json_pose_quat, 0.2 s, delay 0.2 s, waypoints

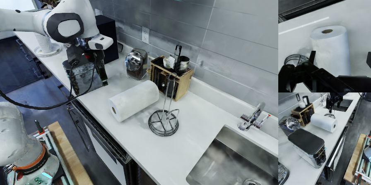R 400 10 258, 6 -11 -99, 28 96 -9, 88. Camera 163 -527 698, 48 56 -68, 76 -65 0
{"arm": {"position": [0.400, 0.010, 0.258], "rotation": [0.038, 0.139, 0.988, -0.050], "gripper": 0.088}}

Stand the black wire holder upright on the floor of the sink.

{"arm": {"position": [0.428, -0.046, 0.278], "rotation": [0.125, 0.145, 0.980, -0.061]}}
